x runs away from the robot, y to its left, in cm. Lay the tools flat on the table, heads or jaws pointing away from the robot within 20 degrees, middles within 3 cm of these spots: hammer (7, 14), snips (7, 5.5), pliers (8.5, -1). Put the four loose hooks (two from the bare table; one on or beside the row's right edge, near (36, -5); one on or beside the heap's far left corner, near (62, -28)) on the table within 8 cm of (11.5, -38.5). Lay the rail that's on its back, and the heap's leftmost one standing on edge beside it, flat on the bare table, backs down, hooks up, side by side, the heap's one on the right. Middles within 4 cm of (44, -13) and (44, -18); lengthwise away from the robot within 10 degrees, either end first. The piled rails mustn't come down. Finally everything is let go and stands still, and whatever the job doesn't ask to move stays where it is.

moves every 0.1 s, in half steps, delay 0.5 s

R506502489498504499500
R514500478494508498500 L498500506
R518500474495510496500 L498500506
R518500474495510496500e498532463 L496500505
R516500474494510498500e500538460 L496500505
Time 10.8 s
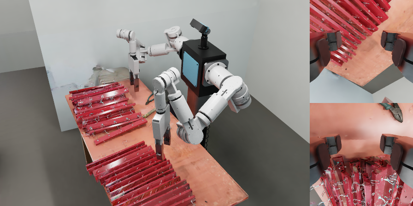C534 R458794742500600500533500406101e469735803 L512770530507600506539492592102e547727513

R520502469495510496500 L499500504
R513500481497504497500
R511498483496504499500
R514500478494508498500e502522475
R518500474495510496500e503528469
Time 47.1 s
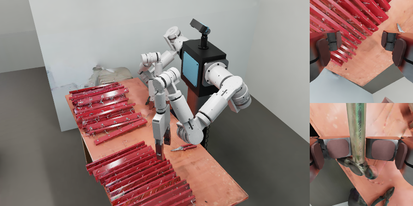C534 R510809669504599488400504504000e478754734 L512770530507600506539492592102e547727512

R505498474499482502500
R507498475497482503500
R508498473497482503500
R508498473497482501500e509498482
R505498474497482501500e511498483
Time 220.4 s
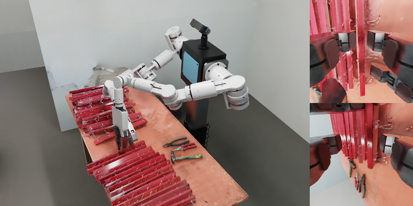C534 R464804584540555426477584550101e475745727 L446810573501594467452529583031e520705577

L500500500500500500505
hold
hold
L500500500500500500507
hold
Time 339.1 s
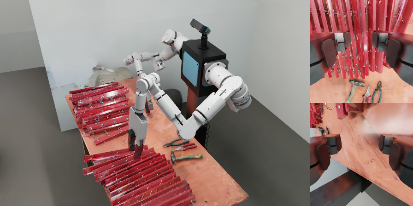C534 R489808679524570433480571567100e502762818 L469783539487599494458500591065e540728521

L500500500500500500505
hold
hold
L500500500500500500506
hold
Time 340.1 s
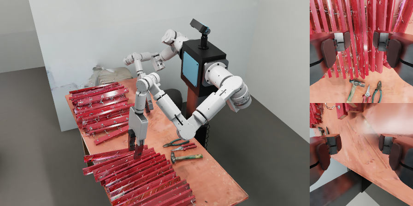C534 R489808679524570433480571567100e502762818 L469783539487599494458500591064e540728521

hold
L500500500500500500505
hold
hold
L500500500500500500506
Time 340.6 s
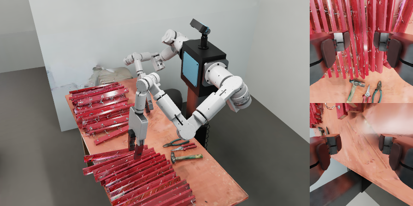C534 R489808679524570433480571567100e502762818 L469783539487599494458500591065e540728521

hold
hold
L500500500500500500505
hold
hold
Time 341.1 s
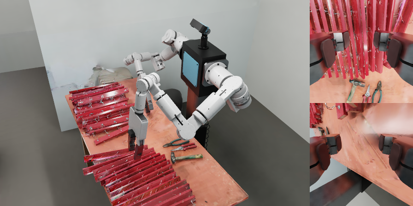C534 R489808679524570433480571567100e502762818 L469783539487599494458500591066e540728521

hold
hold
L500500500500500500505
hold
hold
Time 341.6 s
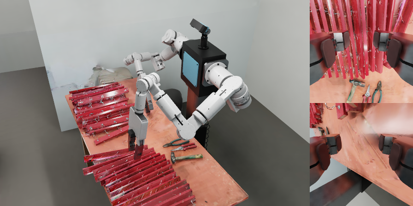C534 R489808679524570433480571567100e502762818 L469783539487599494458500591067e540728521

L500500500500500500506
hold
hold
hold
hold
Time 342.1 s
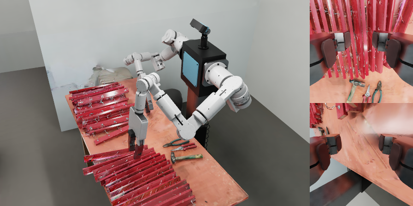C534 R489808679524570433480571567100e502762818 L469783539487599494458500591065e540728521

L500500500500500500505
hold
hold
L500500500500500500506
hold
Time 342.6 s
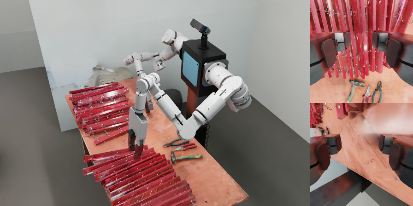C534 R489808679524570433480571567100e502762818 L469783539487599494458500591065e540728521

hold
hold
hold
hold
hold
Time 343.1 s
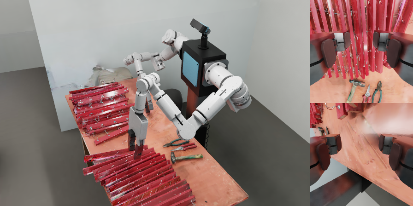C534 R489808679524570433480571567100e502762818 L469783539487599494458500591064e540728521

hold
L500500500500500500505
hold
hold
L500500500500500500506
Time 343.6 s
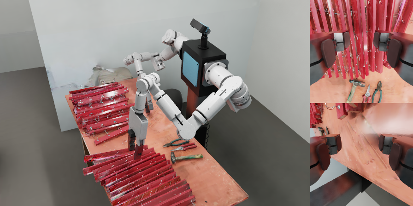C534 R489808679524570433480571567100e502762818 L469783539487599494458500591065e540728521

hold
hold
L500500500500500500505
hold
hold
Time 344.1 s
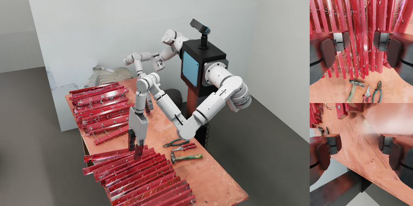C534 R489808679524570433480571567100e502762818 L469783539487599494458500591066e540728521

hold
hold
hold
hold
hold
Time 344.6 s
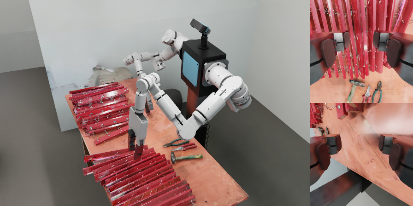C534 R489808679524570433480571567100e502762818 L469783539487599494458500591067e540728521

L500500500500500500506
hold
hold
L500500500500500500505
hold
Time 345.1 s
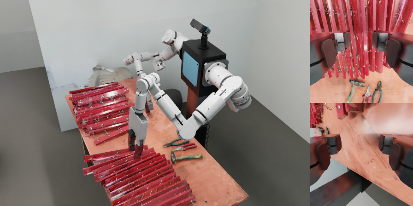C534 R489808679524570433480571567100e502762818 L469783539487599494458500591065e540728521

hold
hold
hold
hold
hold
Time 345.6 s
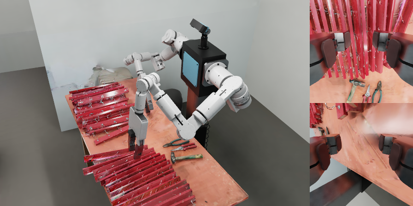C534 R489808679524570433480571567100e502762818 L469783539487599494458500591064e540728521

hold
L500500500500500500505
hold
hold
L500500500500500500507
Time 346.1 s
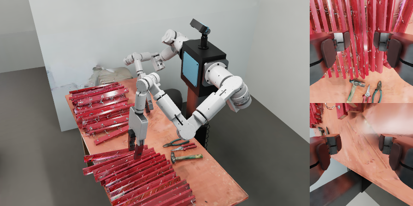C534 R489808679524570433480571567100e502762818 L469783539487599494458500591064e540728521

hold
hold
hold
hold
hold
